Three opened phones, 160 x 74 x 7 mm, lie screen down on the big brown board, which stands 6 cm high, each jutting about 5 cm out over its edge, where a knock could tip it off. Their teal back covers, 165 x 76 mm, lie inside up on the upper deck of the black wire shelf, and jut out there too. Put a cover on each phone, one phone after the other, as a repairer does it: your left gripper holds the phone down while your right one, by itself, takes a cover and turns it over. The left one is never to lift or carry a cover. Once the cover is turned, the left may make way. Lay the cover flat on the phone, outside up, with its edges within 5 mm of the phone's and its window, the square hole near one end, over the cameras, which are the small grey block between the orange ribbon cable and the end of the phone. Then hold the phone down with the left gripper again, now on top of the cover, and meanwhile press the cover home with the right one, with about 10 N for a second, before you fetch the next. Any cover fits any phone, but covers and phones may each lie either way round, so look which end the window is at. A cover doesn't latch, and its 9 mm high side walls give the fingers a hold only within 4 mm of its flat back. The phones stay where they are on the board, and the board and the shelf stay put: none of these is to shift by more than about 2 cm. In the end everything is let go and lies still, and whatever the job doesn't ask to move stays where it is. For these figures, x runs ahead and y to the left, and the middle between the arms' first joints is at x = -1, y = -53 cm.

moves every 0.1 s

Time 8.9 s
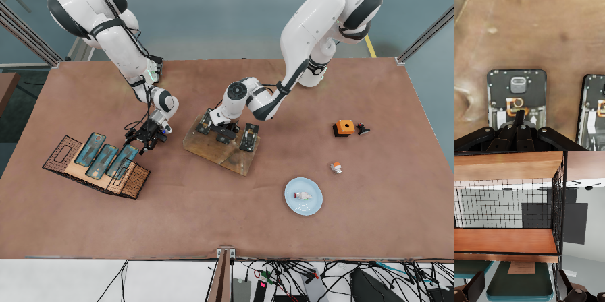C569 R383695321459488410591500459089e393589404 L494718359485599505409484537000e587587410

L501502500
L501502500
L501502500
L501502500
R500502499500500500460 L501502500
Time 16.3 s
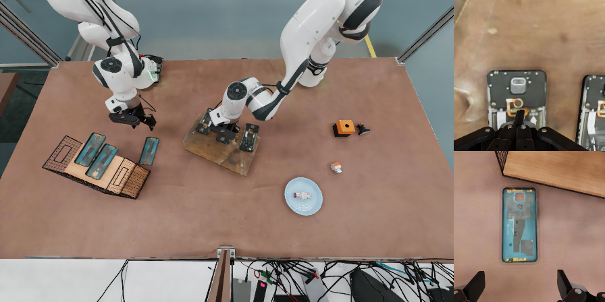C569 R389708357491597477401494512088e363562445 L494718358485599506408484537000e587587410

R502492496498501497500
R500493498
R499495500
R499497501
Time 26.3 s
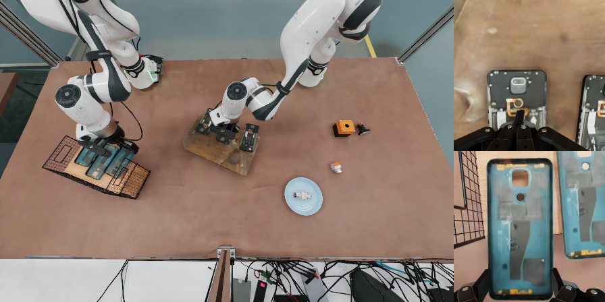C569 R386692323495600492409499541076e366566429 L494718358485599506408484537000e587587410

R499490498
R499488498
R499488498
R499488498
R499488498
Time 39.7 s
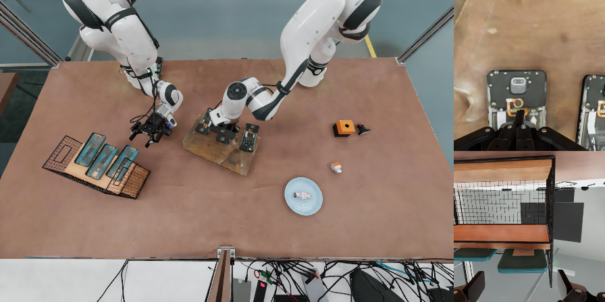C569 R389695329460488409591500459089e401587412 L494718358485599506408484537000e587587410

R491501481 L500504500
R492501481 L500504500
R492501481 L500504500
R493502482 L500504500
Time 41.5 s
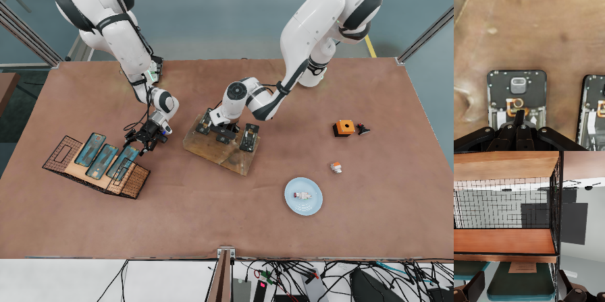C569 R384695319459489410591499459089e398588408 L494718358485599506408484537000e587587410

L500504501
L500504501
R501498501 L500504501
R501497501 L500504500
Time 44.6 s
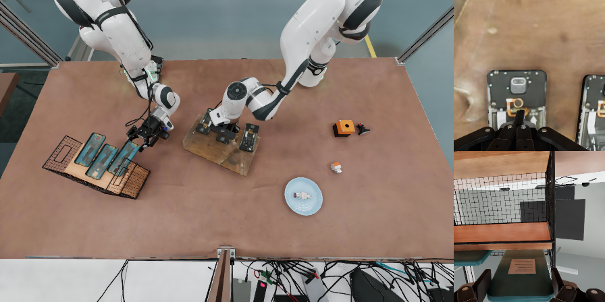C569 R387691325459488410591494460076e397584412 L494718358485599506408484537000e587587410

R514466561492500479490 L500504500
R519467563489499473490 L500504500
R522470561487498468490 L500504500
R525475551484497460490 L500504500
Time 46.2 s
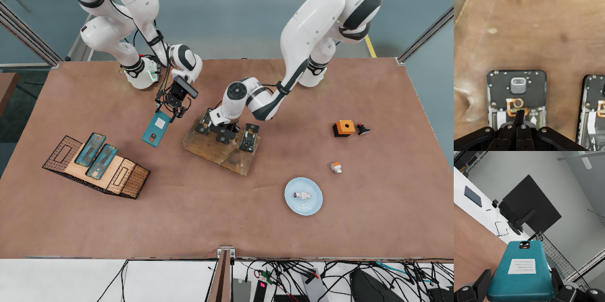C569 R425679356463503407432431524076e394571436 L494718358485599506408484537000e587587410

R551537516483505437490 L500504500
R556545520486506446490 L500502500
R560549523489506454490 L500501500
R568552526493506466490 L502488502
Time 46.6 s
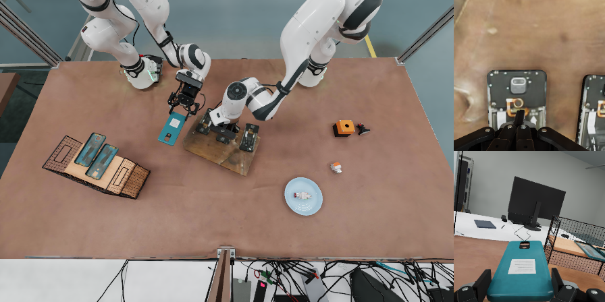C569 R440686361466509406407479531076e402577433 L494718359485599506408484537000e587587410

R574552527494507476490 L505475504
R581550527496507484490 L510450508
R585550527498507489490 L515426510
R583548523499507492490 L521406513
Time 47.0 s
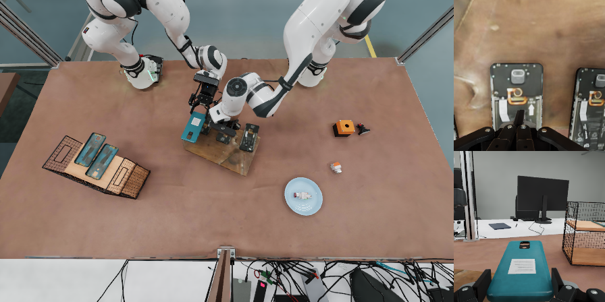C569 R464695368468510406405496531076e416589430 L495709360486599508408484537000e590583413

R580545520499507494490 L527396517
R572540516500507496490 L528408518497500502500
R567537512500507498490 L527424517497500502500
R558533509500506499490 L520451513
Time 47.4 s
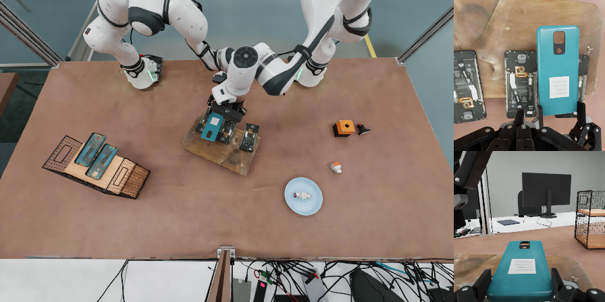C569 R485702372467511406406500533076e428604431 L501684364486599507409484537000e598572425

R552530507500505499490 L514473509
R543528505500504500490 L507487506
R536525504500504500490 L503493504
R528522504500503501490 L502493502
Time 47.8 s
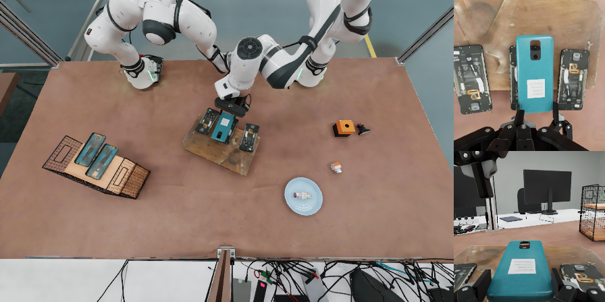C569 R497706373465512407407501536076e434614433 L503681366487599507408485537000e600570429

R522520503 L500491501499499503500
R515517504 L500490500499499503500
R510515503 L500490499499499503500
R507513504 L501491499
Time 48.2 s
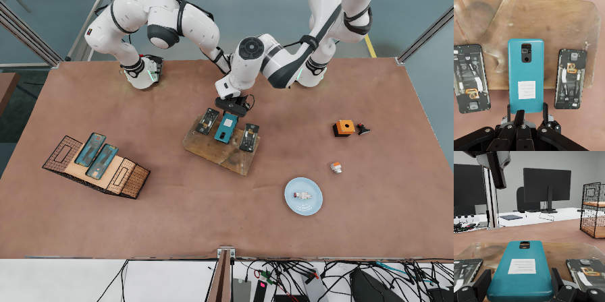C569 R500707373464513408407500537076e435619434 L503680366485599508409483537000e601570430

R505512504 L501494500
R505512504 L501498501
R505512504
R504511504
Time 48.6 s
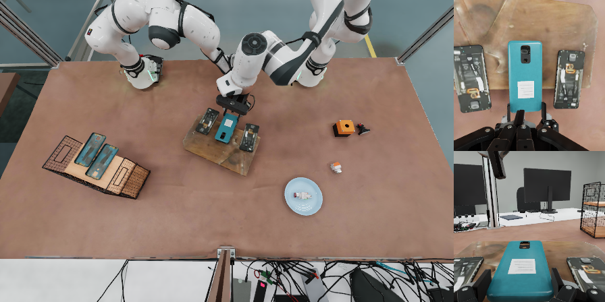C569 R501709373464512408407500537076e436620435 L504678366484598506409483537000e602569432

R503508503 L499502499
R502504501 L499501499
L498500499
R500498498 L498500499
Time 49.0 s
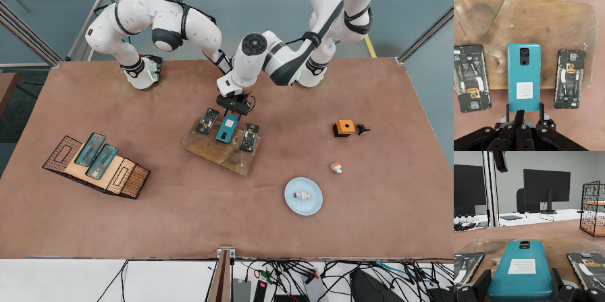C569 R502711374463511408407500537076e437624436 L504679366484598506409483537000e602569432

R499497498 L498500499
R498498499 L498500499
R497499500 L498500499
R497499500 L498500499
R497499500 L498500499
R497499500 L498500499
R497499500 L498500499
R497499500 L498500499
R497499501 L498500499
R498499501
R498499501
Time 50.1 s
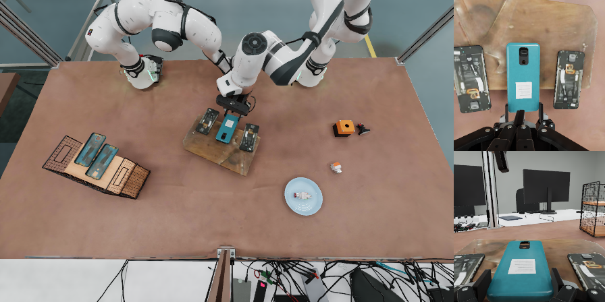C569 R502711374463511408407500537076e437624436 L504678366484598506409483537000e602569432

R498499501
hold
hold
hold
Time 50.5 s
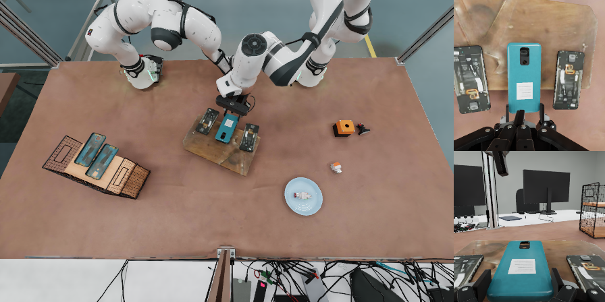C569 R501710374463511408407500537076e437623436 L503679366483598506409482536000e601569431

R501502501
R501503500
R501503500
R501502500
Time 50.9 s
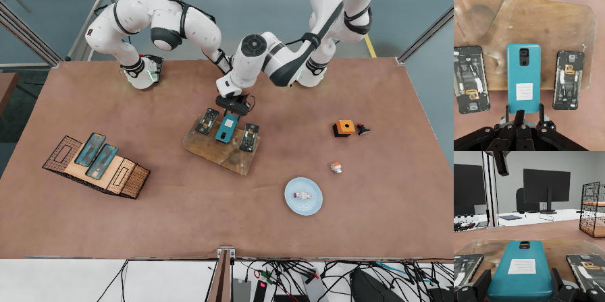C569 R501710374463512408407500537076e437622436 L503679366483598506409482536000e601569431

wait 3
R500502500
R501503500
R501506501
R501509502
R501512502
R501515502
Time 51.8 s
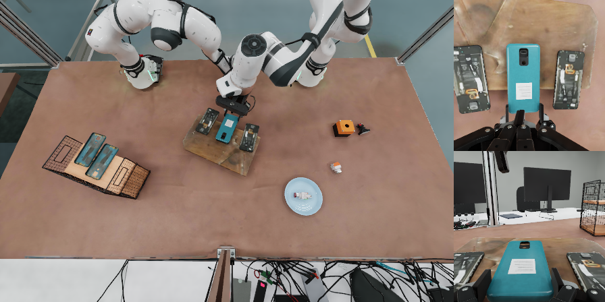C569 R501711374463513408407499537076e437623436 L503679366484598507409482537000e601569431

R502516502
R502517502
R503515502
R504513501
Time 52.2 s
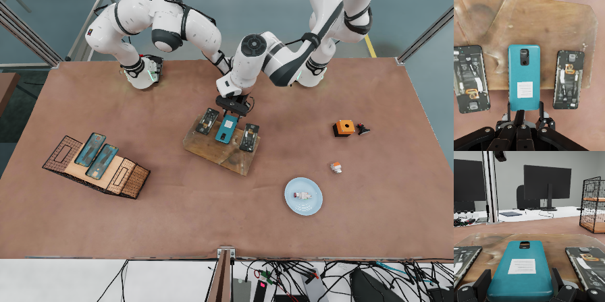C569 R500714375463513408407499537076e437624436 L503679366484598507409482537000e601569431

R505510501
R506508500
R506506500
R507506500
R507506500498501499490
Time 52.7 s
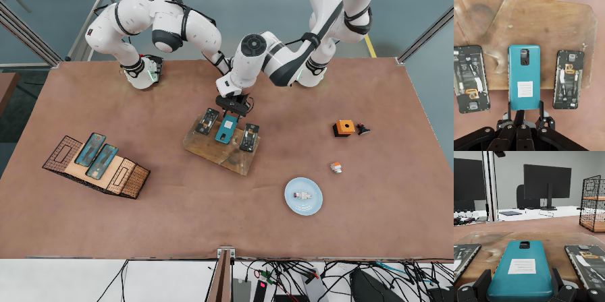C569 R500715375463513408407499537076e437625436 L503679366484598507409482537000e601569431

R507506500498501499490
R506505500
R505502500
R504501500
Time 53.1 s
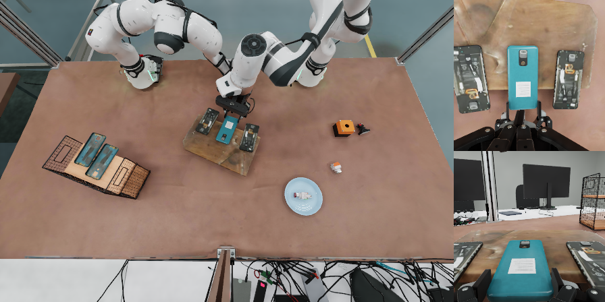C569 R502717375463513408407500537076e438627436 L503679366484598507409482537000e601569431

R502499500
hold
hold
hold
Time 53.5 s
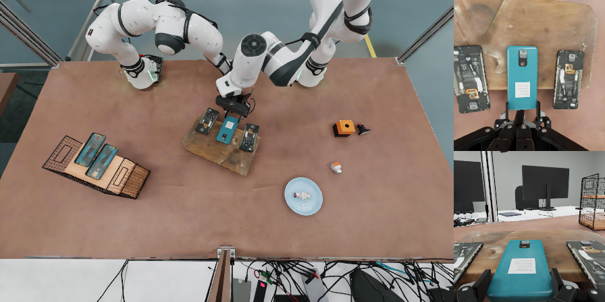C569 R502717375462512408407501538076e439629437 L503679366484598507409482537000e601569431

hold
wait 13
R500498500500500500514 L498509496
R500498500500500500513 L494517493
R500498500500500500513 L485537485
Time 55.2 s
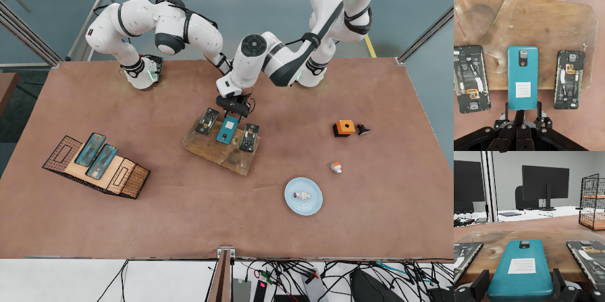C569 R502717375462512408407500538084e439629437 L503679366484598507409483536000e601570430

R500498500500500500509 L476557478
R500497500 L468572472
R500495500 L463581469
R499491500 L467576474
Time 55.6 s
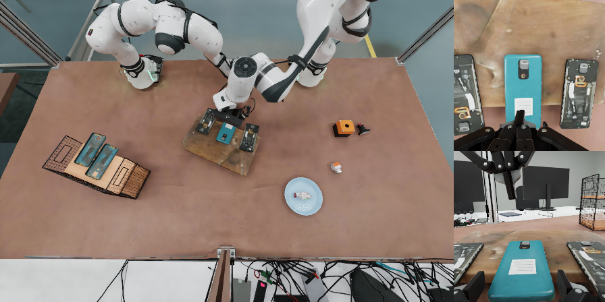C569 R502717375462512408407501538089e439628437 L499696361485599507408484537000e595576421

R499488500 L473568478
R498486500 L480551485
R497485500 L486537489
R496486500 L489524491
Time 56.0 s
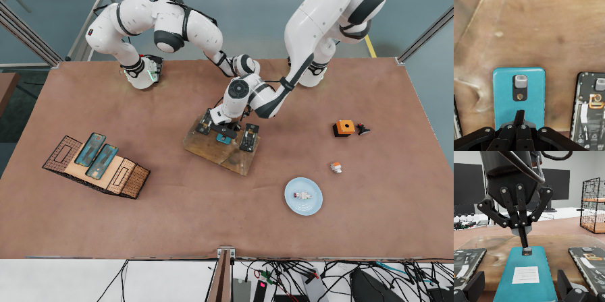C569 R503713375463512408407501537089e438626437 L495712358485598508409483537000e589585412

R495487501 L491516492
R494491499502500500500 L492513493
R493494497504500499500 L492512493
R490498492509501497500 L492513494
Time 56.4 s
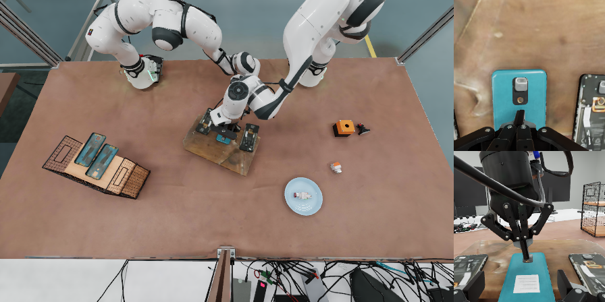C569 R503709375464512408407501537089e437622436 L495713357485599508409483537000e588586411

R489502488514501495500 L492514494
R487505484520501492500 L492515494
R484506482523501491500 L492515494
R482506483524502491500 L492515494
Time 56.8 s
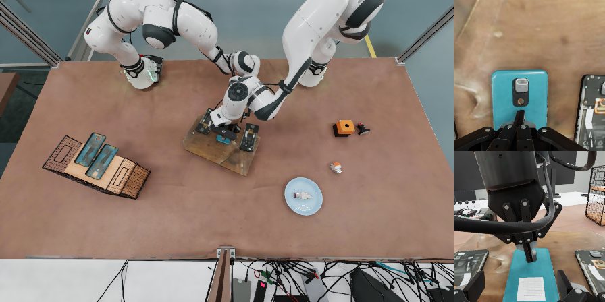C569 R503710369466528410407501536089e432614430 L495715357485599508409483537000e588586411

R481505486524502491500 L492514494
R482505492520502493500 L492513494
R485506497516502494500 L492512494
R488506503511502496500 L492511494
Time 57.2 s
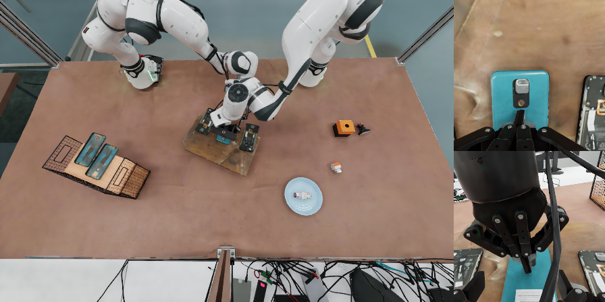C569 R500710364469545416406501535089e425605423 L495716357485599508409483537000e588587410

R491507507507502498500 L492510494
R494507508505503499500 L492510494
R495507508505503499500 L493509496
R496506506504503498500 L495507497
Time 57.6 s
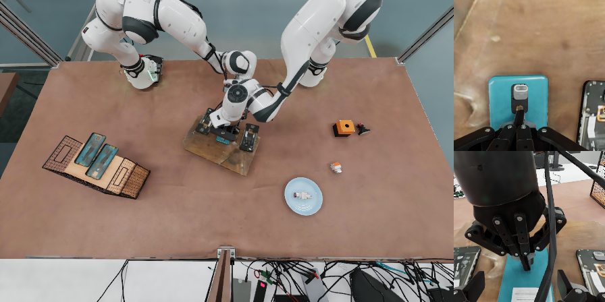C569 R499710364469547417406500535089e424604422 L494717356484599506409483537000e587588409

R496505505504503498500 L497505499
R497503503503503498500 L498505500
R498501501502502499500 L499505501
L499505501
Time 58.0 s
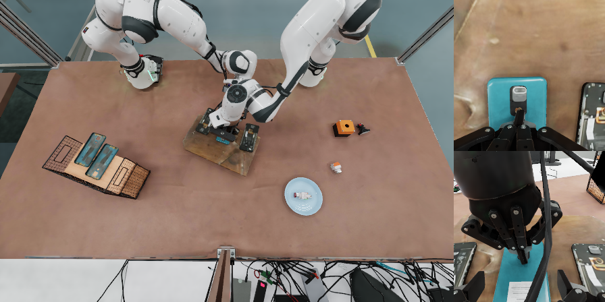C569 R498711366468549419407500537089e424603422 L493717356484599506409483537000e587588409

L499505501
L500505501
R499502499500500500460 L500504501
R499505499500500500460 L500504501
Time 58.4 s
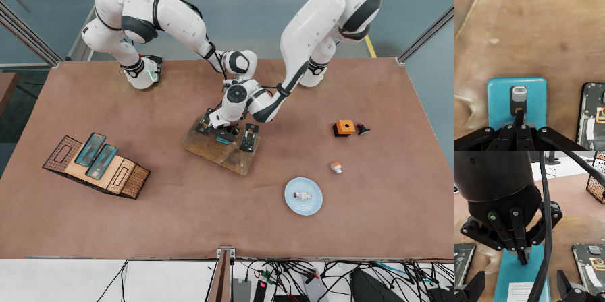C569 R498711365468550420407500537079e423603422 L493717356484599506409483537000e587588409

R500508500500500500460 L500504501
R500510500500500500460 L500504501
R500510501500500500460 L500504501
R500510501499500500460 L500504501
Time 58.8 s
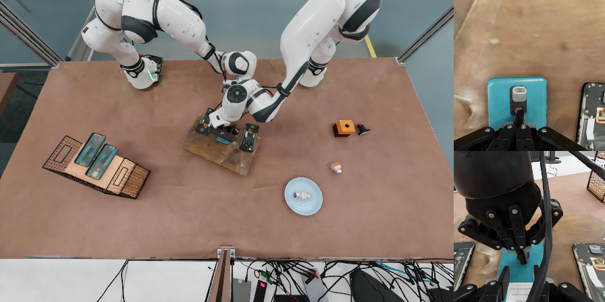C569 R497712365468550420407500537026e423603422 L493717356484599506409483537000e587588409

R501510501499500500466 L500504501
R502511501499501500482 L500504501
R503512501499501500492 L500504501
R503514501 L500504501
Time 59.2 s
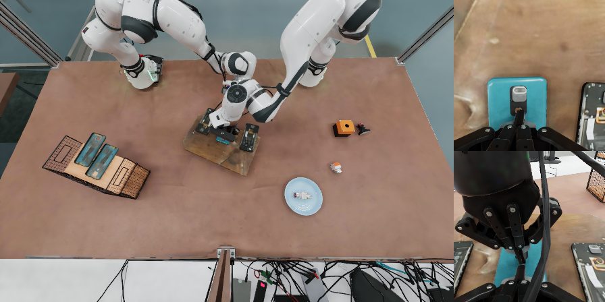C569 R497713365468550420407499537000e423603422 L493717356484599506409483537000e587588409

R503516501 L500504501
R504519501 L500504501
R505521501 L500504501
R506522501 L500504501
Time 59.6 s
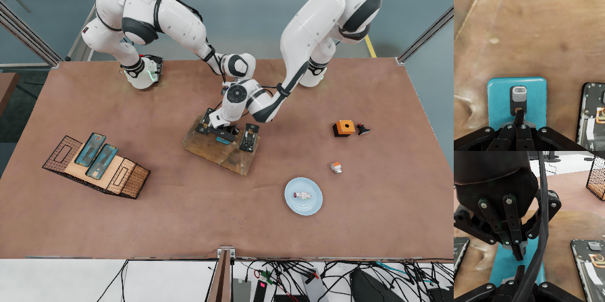C569 R496716365467551420407498537000e424604421 L493717356484599506409483537000e587588409

R507522501 L500504501
R508523501 L500504501
R508523501 L500504501
R508524501 L500504501
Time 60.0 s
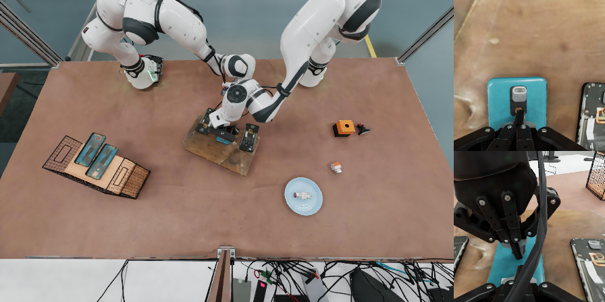C569 R496716365467550420407499537000e424605422 L493717356484599506409483537000e587588409

R508525501 L500504501
R508526501 L500504501
R508527501 L500504501
R508528501 L500504501
R508529501 L500504501
R508529501e510519498 L500504501
R508530501e510519498 L500504501
R508530501e509519497 L500504501
R508531501e509519496 L500504501
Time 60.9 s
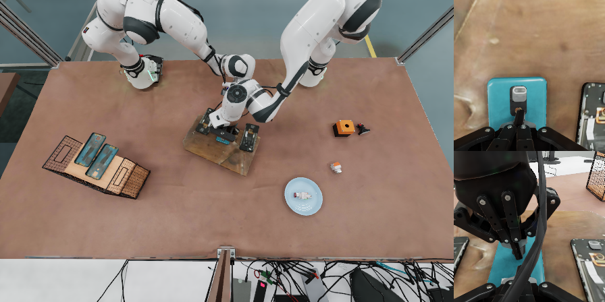C569 R496716365467549419407499537000e425605423 L493717356484599506409483537000e587588409

R508532501e508519496 L500504501
R508532501 L500504501
R508532501 L500504501
R508533501 L500504501
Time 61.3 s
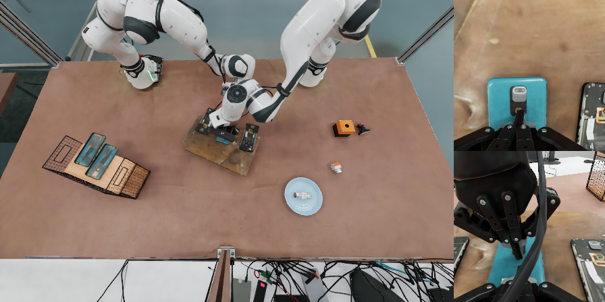C569 R496716365467549419407499537000e425605423 L493717356484599506409483537000e587588409

R508533501 L500504501
R508533501 L500504501
R508533501 L500504501
R508533501 L500504501
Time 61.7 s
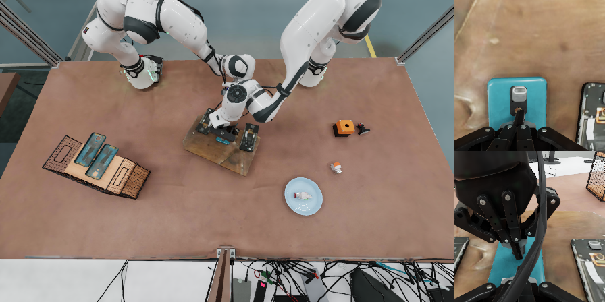C569 R496716365467549419407499537000e425605423 L493717356484599506409483537000e587588409

R508534501 L500504501
R508534501 L500504501
R508534501 L500504501
R508534501 L500504501
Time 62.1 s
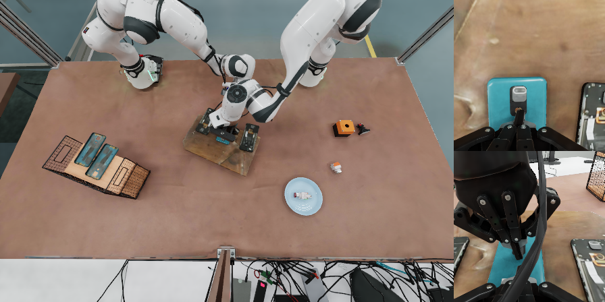C569 R496716365467549419407499537000e425605423 L493717356484599506409483537000e587588409

R508534501 L500504501
R508534501 L500504501
R508534501 L500504501
R508534501 L500504501
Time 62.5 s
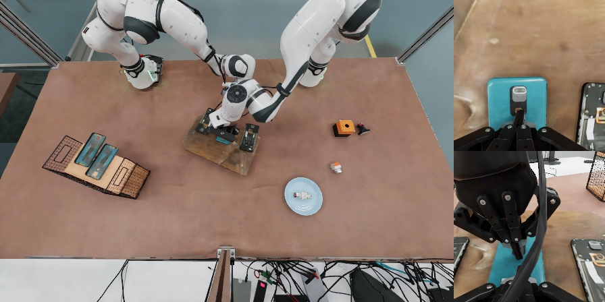C569 R496716365467549419407499537000e425605423 L493717356484599506409483537000e587588409

R508534501 L500504501
R508534501 L500504501
R508535501 L500504501
R508531501501501498540 L500504501
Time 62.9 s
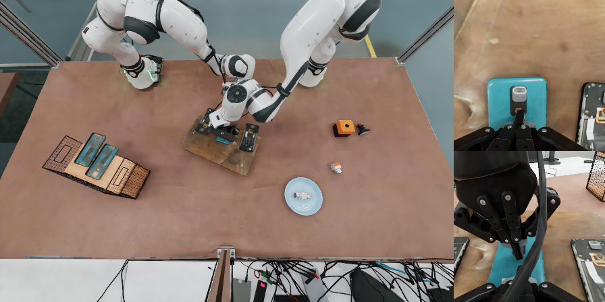C569 R496716365467549419407499537000e425605423 L493717356484599506409483537000e587588409

R507528501501501498540 L500504501
R505520503500501498540 L500504501
R502511505500500498540 L500504501
R494497508500499501540 L500499501
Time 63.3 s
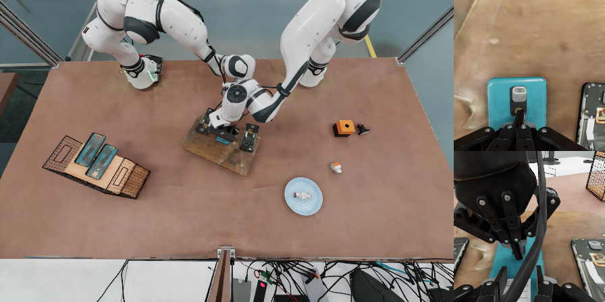C569 R496716365467549419407499537047e424604423 L493717356484599506409483537000e587588409

R484482510499499503540 L500495500
R468466511499496510535 L502484499
R454450510499493516522 L503473498
R436444508501488527509 L506458496
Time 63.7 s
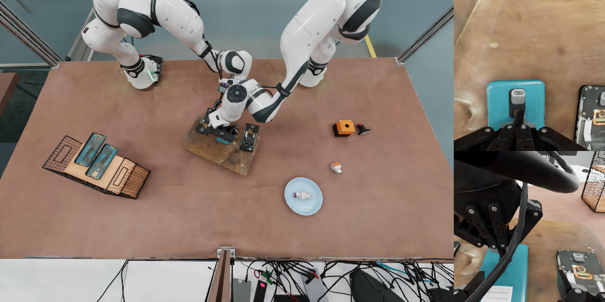C569 R488710367466546418406490534088e420598424 L492715354483598505409482536000e587588410

R423443506502485534500 L511444497
R412450501505481544500 L516432497
R406457497507478551500 L519425499
R403465492510477556500 L522426501
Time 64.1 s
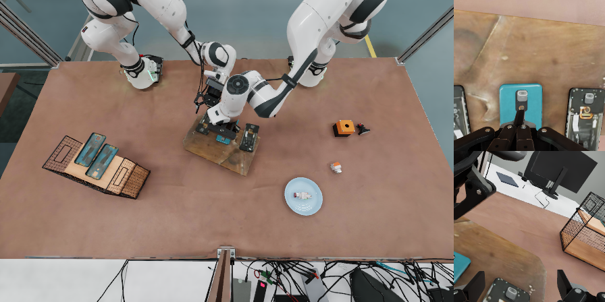C569 R463697366462536415416447515088e408583428 L494700350484599503408484536000e590583413

R404470488511477559500 L522430504503501499500
R408476483512476559500 L525440506503502499500
R412480479512476558500 L526449509503502499500
R414485477513478558500 L529462511504501499500
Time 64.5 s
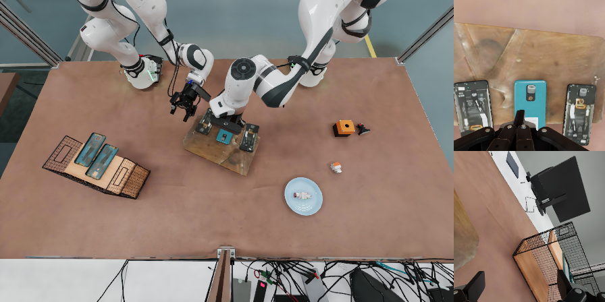C569 R431693362459524412462408492088e396574432 L499685347486599501407487535000e595577418

R415487477513480557500 L532472514504500499500
R418490477513481558500 L537481516503500498500
R420492476513483558500 L541487519503500497500
R422496477514485559500 L544490521503499497500
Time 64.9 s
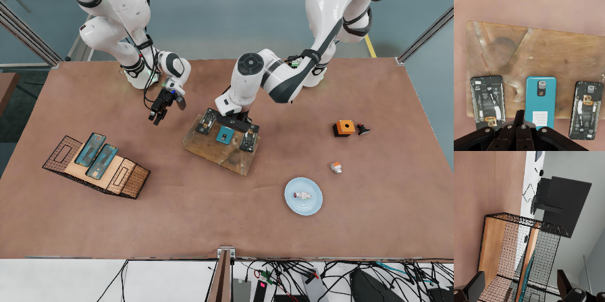C569 R401693355460514409524406475088e389570433 L506682347489599501406489533000e598574421

R423497477514486560500 L546490521502499496500
R426498477513488561500 L547489520502499496500
R428501478512489562500 L548489520501499496500
R433506481510491558500 L548489520501498496500
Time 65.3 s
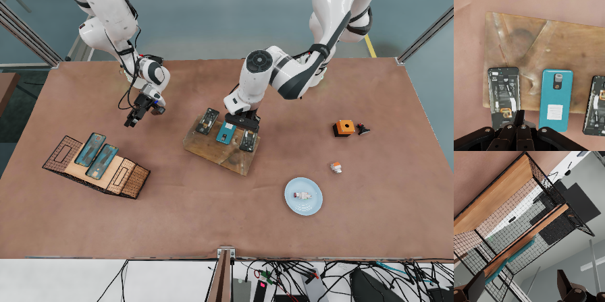C569 R372692350461504408575443466088e385571426 L516682349493600501405493531000e601571426

R438514484508492554500 L549489519501498496500
R449519487506493546500 L548490519501498496500
R457523488505493539500 L546490518500498496500
R471522489503493529500 L542491518500499496500
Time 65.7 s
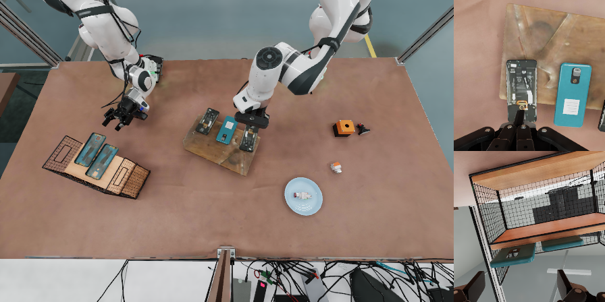C569 R349694350462494408592485463088e387579412 L525681350497600500404497528000e604568430

R480520489501493521500 L538491517500499496500
R492516488499492513500 L533491515500500497500
R500514486498492508500 L529491514
R508511484498493504500 L524492512
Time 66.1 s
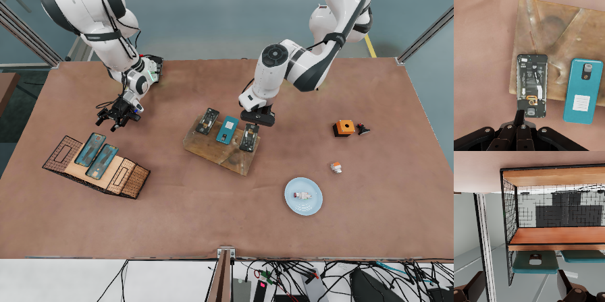C569 R341697351464491407593499464088e391588403 L531681351499600499404499527000e606567433

R512508484497493502500 L520492511
R515506484497493500500 L517492511
R515505484497493500500 L515492510
R514505485497493500500 L515492510
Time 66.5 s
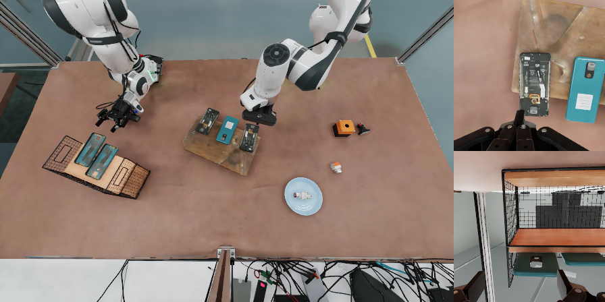C569 R341698351464490407593500464088e391590402 L532681352499600499404499527000e607566435

R514505485498493500500 L513492509
R511506488498494500500 L509492508
R507505492499496499500 L504494507
R503504496 L499497505
